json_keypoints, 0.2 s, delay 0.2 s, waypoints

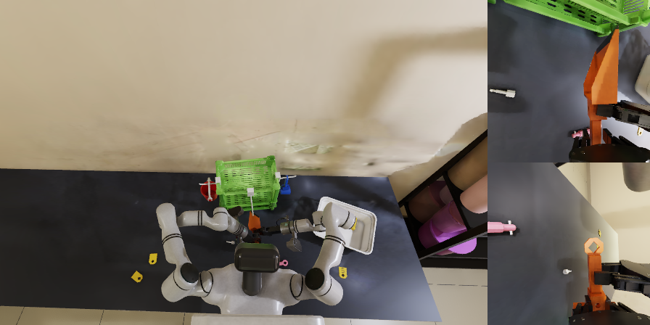R 281 -32 145, -1 87 -50, 0 50 87, 24. L 235 -24 151, -4 -48 -88, 17 -87 47, 29. Camera -126 14 1422, 54 2 -84, 3 -100 -1
{"right": {"points": [281.9, -136.3, 204.8, 280.9, -43.1, 126.0, 280.9, -21.2, 164.1]}, "left": {"points": [239.9, 33.6, 255.9, 238.7, -45.0, 162.1, 230.3, -2.6, 139.3]}}

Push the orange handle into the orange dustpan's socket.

{"right": {"points": [281.6, -135.9, 204.5, 280.6, -36.8, 135.9, 280.5, -26.7, 153.7]}, "left": {"points": [239.5, 30.2, 249.6, 238.4, -48.3, 155.7, 229.9, -6.2, 133.1]}}
